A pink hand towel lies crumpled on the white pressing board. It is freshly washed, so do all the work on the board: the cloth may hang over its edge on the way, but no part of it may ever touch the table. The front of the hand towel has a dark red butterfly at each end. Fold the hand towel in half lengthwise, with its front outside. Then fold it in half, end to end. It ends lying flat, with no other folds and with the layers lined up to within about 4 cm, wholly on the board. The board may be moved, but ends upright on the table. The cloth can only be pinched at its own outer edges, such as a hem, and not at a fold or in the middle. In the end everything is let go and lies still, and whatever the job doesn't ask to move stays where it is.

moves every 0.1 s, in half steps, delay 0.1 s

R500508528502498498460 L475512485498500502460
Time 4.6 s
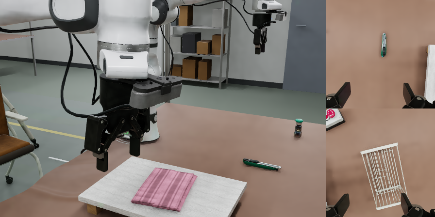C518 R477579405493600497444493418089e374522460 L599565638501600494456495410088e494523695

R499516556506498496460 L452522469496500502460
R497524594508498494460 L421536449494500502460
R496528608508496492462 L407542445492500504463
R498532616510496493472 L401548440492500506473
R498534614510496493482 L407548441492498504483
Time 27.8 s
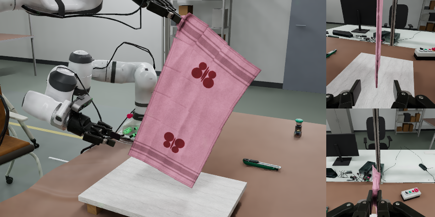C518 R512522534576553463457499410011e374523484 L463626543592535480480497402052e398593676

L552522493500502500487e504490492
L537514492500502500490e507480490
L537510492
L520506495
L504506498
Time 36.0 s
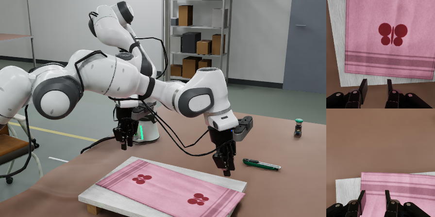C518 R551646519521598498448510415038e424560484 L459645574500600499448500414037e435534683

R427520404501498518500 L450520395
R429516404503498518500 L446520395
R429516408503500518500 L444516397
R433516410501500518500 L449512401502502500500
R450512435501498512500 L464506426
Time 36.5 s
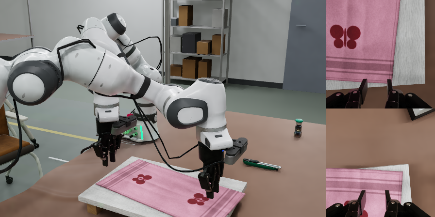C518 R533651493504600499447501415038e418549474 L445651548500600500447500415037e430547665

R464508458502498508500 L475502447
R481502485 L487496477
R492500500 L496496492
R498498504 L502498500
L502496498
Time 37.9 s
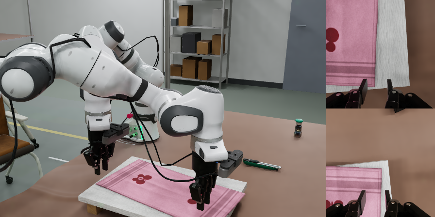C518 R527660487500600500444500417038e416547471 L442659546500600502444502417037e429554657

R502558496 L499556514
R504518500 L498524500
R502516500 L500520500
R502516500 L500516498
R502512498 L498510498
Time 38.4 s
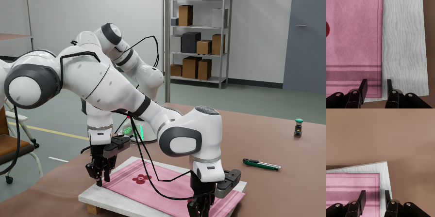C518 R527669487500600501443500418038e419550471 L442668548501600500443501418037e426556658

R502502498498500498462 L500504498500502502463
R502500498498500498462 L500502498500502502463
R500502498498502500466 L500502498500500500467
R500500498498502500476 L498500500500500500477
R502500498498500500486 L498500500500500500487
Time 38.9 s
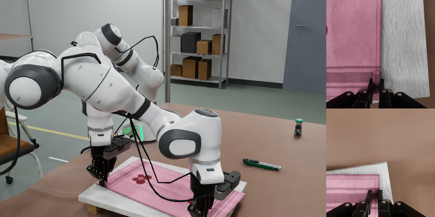C518 R527670487500600500442500418012e419551471 L442668548500600500442500418012e426556657

R502500500498500500489 L500500500500500500488
R502500500500500500489 L500500500500500500488
R500502500500500500489 L500500500500500500488
hold
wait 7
R498468496496498500490 L494470492496498502490
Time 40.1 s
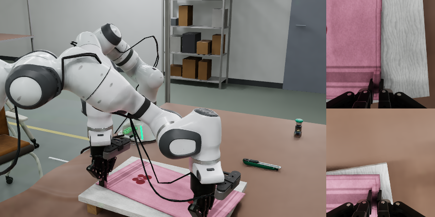C518 R527670486501600500442500418012e418549472 L442668548500600500442500418012e427555658

R497436490492496500490 L491438483494498504490
R491392481484494499490 L483396473492496506490
R487376477482492497490 L482380469492492506490
R485376475482492497490 L476376461492492506490
R484380471482492497490 L474382459492492506490
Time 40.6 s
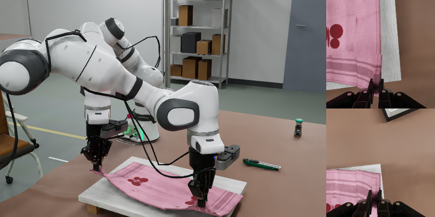C518 R526643482504599488448492415012e410541473 L437643539495600492447490416012e430550661

R486382467482492497490 L475384453492492506490
R486382469482492497490 L475384451492494506490
R486382467482492499490 L473384448492494506490
R486384467484492499490 L471386446492492506490
R486390467484494497490 L471392444492492506490
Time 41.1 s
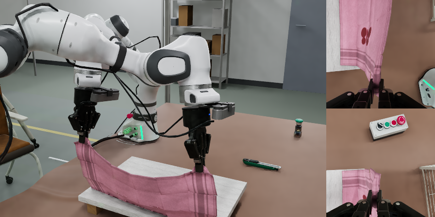C518 R523612474508596474454480413012e400533474 L430611526491598482453479414012e435548658

R484394465484494497490 L469398442492494506490
R489460479490496499490 L484462463496496504490
R496520492496498500490 L495520484
R508560506 L504556504
R513552517502500496490 L507548516500500498490e475498521
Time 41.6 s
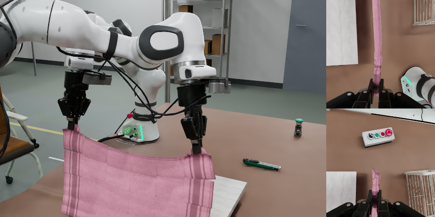C518 R521606470510594467457474413012e396531474 L426606518489597478457476413012e437551654

R523526549512502493490 L529528558512502495490e480482535
R534518572521504489490 L543516585519502489490
R538514578523508487490 L556512603523506487490
R536518570523512487490 L558514611523510487490
R535526556519514489490 L566526608517514491490
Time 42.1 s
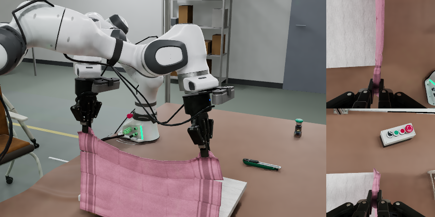C518 R530612487518597483451494413012e401534475 L436612540497600495451495413012e434545664

R537530548515514491490 L573528600508516494490
R542534542512516493490 L577536596502516500490
R544534539510516493490 L579538593500516500490
R544536535508516492490 L579540589498516500490e522460571
R544540541508516492490 L577544588500516498490e516470565
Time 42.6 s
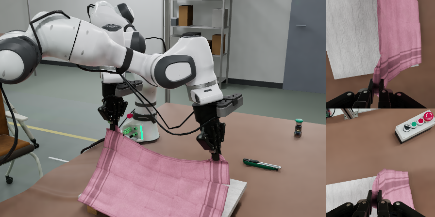C518 R540621498524597491439508421012e408540477 L457621564499600499438499421012e438533681

R544544543510516493490 L577546586500514498490
R546544541511516491490 L579550585502514498490
R548544543508512492490 L580548583502514498490
R549544549506510492490 L576550580502512498490
R542532540504508494490 L557538559500508498490
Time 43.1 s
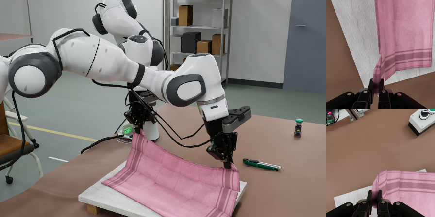C518 R552634510530595496430519431012e417549481 L477633586501600501429502430012e440529692

R531522528502506496490 L540528542500504498490
R514504509 L515512519
R506498502 L504504508
hold
hold
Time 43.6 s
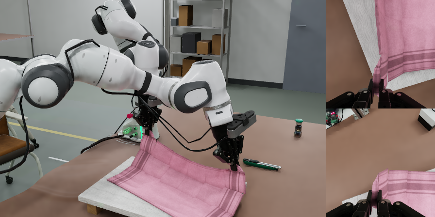C518 R556636514531595496429521433012e421554484 L482636591502600501428502431012e439529695

hold
hold
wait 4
R483500483502498496490 L479502477508498492490
R468502466506496492490 L458502456517496483490
R449502447511492491490 L440498435523494477490
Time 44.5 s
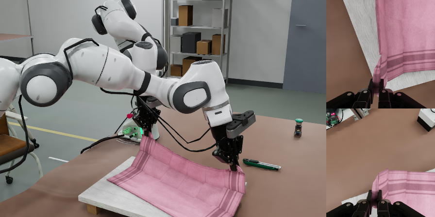C518 R554636511534594497430523432012e418551482 L478637587508599507429510431012e438531690

R464502468508494494490 L466496458517496485490
R464502472508494492490 L463500454519496483490
R456514465515494487490 L447514443523494477490
R435526436521496481490 L426524426532496470490
R434546430525498475490 L436546432534498470490
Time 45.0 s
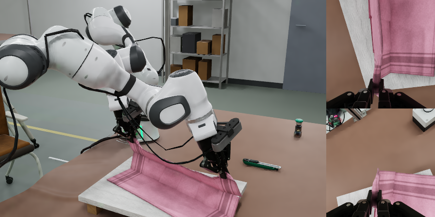C518 R542639498543590509436538433012e409540471 L464640573527592527437539433012e433543670

R441558451530498472490 L443550439532498474490
R452566463528498473490 L455556449527498475490
R475538475517498485490 L475534473515498487490
R483538483517498483490 L479538479515500489490
R484538493517498483490 L481532485517498489490
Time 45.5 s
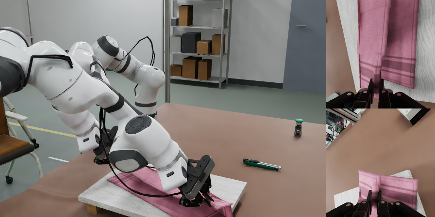C518 R533652489558577527446561442012e406540452 L455652562543579544446561442012e427573646

R479552481517500481490 L481550481519500483490
R491528489511500491490 L495536488511500491490
R502498506 L496496496
R501484510498500500520 L496482504500498502520
R500494504500500500520 L498500506500500500520
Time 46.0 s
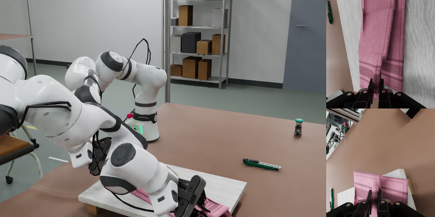C518 R531658487564570532451569447012e409549435 L452658559548572550451569447012e432584638

R498504496500500500520 L502510504502500498519
R498502498500500500511 L500502502500500500510
R500496504
R500496502
hold
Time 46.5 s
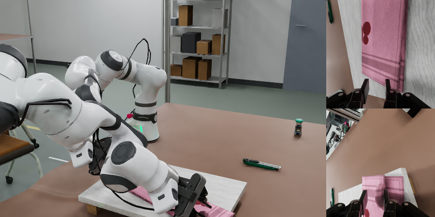C518 R530658487564570532451569448033e408549436 L452658560548572551451570447032e432584638

hold
hold
hold
hold
hold
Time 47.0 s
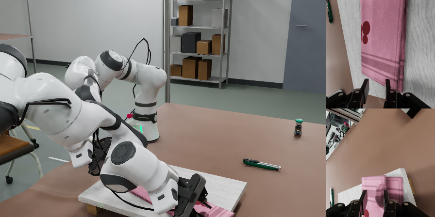C518 R530658486564570532451569448033e407546438 L452659560548572550451570448032e432583639

R489476489496500504505 L487476487496500504506
R475454477490500507505 L475454475491500510506
R477438473475484519500 L479432477479500519506
R489468487481486515500 L496448496477498523500
R505466490479482517500 L503444510468500532500
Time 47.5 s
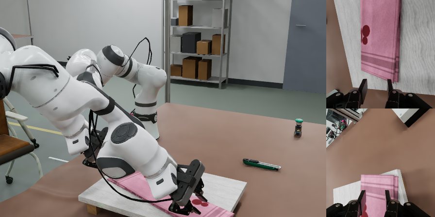C518 R527647482555579527449558436038e400537447 L449647555538583540443555439038e432573643

R498498492485486509500 L499464510477500521500
R515490491479466511500 L525458525475496519500
R514500503486468505500 L532480530481496513500
R524508497485460511500 L547466551471496522500
R514504497488470503500 L534472542479496517500e516426581
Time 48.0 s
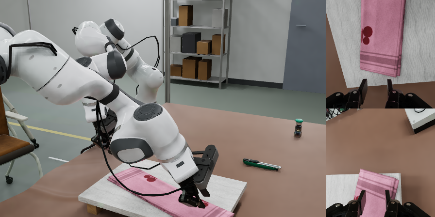C518 R529647482542587527468542415038e400535452 L455637561520596520437528427038e432547664

R524500503483460509500 L557464563475492519500e540414604
R524510503471436508500 L569458560471490516500
R524506503483460509500 L557472563475494517500
R526510501484462507500 L549476555481494513500
R504516500486470505500 L538470536482494507500
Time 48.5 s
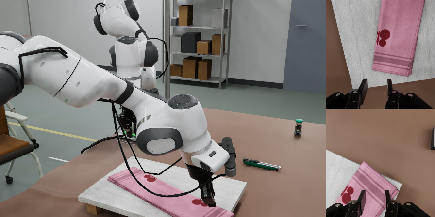C518 R533648483525593526505525403038e408542451 L470629575503600500441502419038e442529688

R521514515481462509500 L551462557477492515500
R514512501486470503500 L547476547481494513500
R520518507481462509500 L563460562473492517500
R522522507471438510500 L574448574465486522500
R529524516469432514500 L597440594460486526500
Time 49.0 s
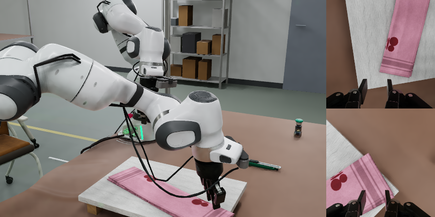C518 R536651487510598515543510410038e416550453 L487618590490596475452473417038e438529706

R533522516471436510500 L583450589465490524500
R522516501480454507500 L557460553475494517500
R516510499486472505500 L540470538481496513500
R508506494492488504500 L511488513494498506500
R504504492 L502494504
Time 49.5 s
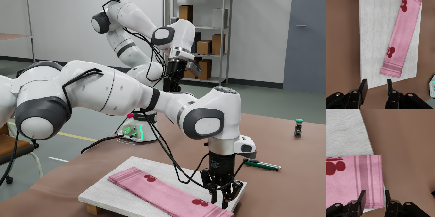C518 R541655491500600501573501432038e426561461 L502610604478586455463450422038e434532718

R502502492 L496496498
R500502492 L498494500
R500502494 L500496500
R500502496 Le504498508
R500502496 Le506498506
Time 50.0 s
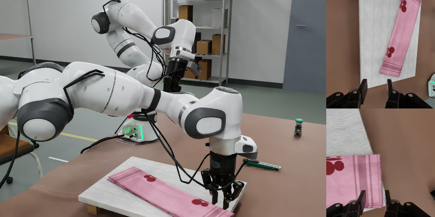C518 R541655490500600501573501432038e427562461 L502610604478587455463450422038e434532719

hold
hold
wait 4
R504526502
R508552504
R510562505
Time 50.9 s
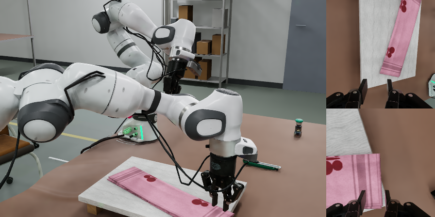C518 R541660490499600501573501431038e428564461 L502609604478587455463450422038e434532719

R508550504
R504524502
R502516500
R502512498
R502508500
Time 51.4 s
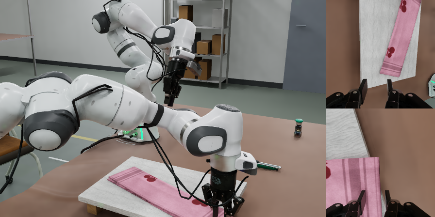C518 R542669490500600500573501431038e430568462 L502609604478587455463450422038e434532719

R502504500500500498463
R502500500500500498463
R500500500500500500466
R498502498500500502476
R498502500500500500486
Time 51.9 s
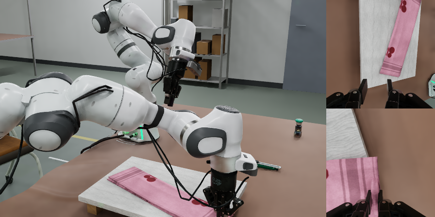C518 R542669490500600501573500431013e430568462 L502609604478587455463450422038e434532719

R500502500500500500488
R500502502500500500488
R498500500500500500488
hold
hold
hold
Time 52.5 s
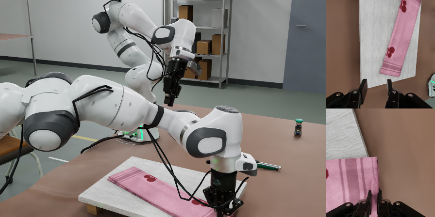C518 R542669490500600501573500431012e429567462 L502609604478587455463450422038e434532719

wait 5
R500468500
R502436500
R494396506
R483382515
R468380528498500500490
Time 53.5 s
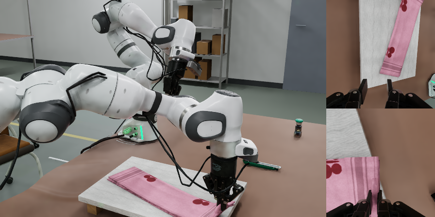C518 R541651492500600500573500431012e425560463 L502609604478587455463450422038e434532719

R460378536
R445384551494500496490
R439392557492500492490
R426412568489500489490
R422420574489500487490
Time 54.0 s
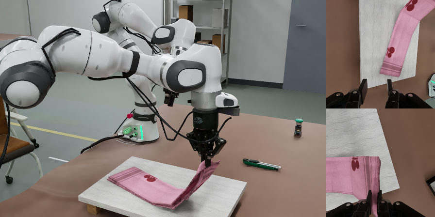C518 R527622506506600495573492432012e410542468 L502609604478587455463450422038e434532719

R415436579489500485490
R411446581487502485490
R407466585485502483490
R409478589483500481490
R407496589481500479490
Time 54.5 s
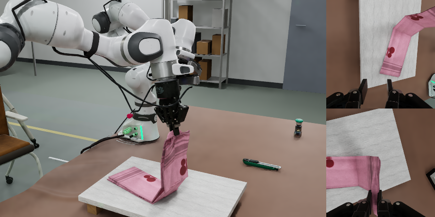C518 R502610529519596482570474434012e390528477 L502609604478587455463450422038e434532719

R409504587479500479490
R415528583479500479490
R417546582481500479490
R426566574479500477490
R432574574479500477490
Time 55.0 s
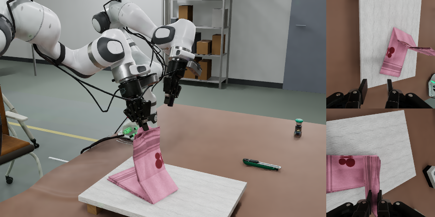C518 R478620551537586465563449441012e383527487 L502609604478587455463450422038e434532719

R438586569477500475490
R444590565477500475490
R451594557476500471490
R459596556474502468490
R476584541476502471490
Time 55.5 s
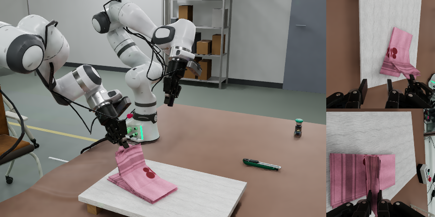C518 R462643565553568450550427454012e393536500 L502609604478587455463450422038e434532719

R486570531479500475490
R499548520483500481490
R497544518485500483490
R499524514493502490490
R504502508
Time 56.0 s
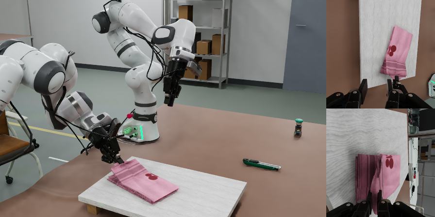C518 R457662570564547439535412469012e399554519 L502609604478587455463450422038e434532719

R508484504502500498517
R504490502502500500517
R498500504500500500516
R502496506502500498507
R502496504
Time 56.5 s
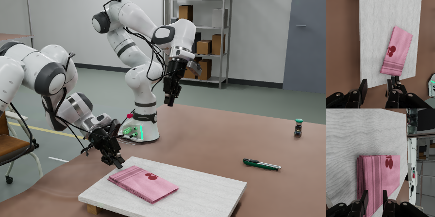C518 R458660570564547439534412468029e399555520 L502609604478587455463450422038e434532719

hold
hold
hold
hold
hold
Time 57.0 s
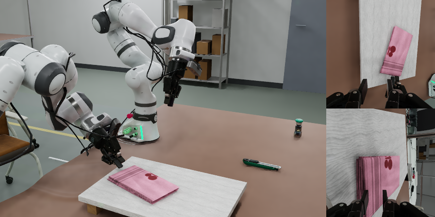C518 R458660571564547439534412468029e399555520 L502609604478587455463450422038e434532719

hold
R483488515500500502500
R466476532502500504500
R454444543509500511500
R456422542515500517500
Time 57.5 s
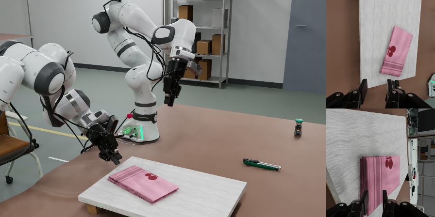C518 R452656577563551441537414465029e397551518 L502609604478587455463450422038e434532719

R475400523521502523500
R487400509525502527500
R494426500521500523500
R494450500513498517500
R492488502504500508500
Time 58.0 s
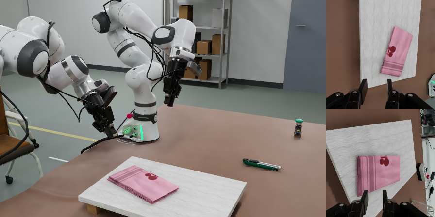C518 R449632580551571452552430451029e391538507 L502609604478587455463450422038e434532719

R496500502
R498504500
hold
hold
hold
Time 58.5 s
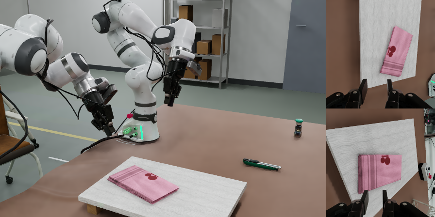C518 R448632580550572452552430451029e390537506 L502609604478587455463450422038e434532719

hold
hold
hold
hold
hold
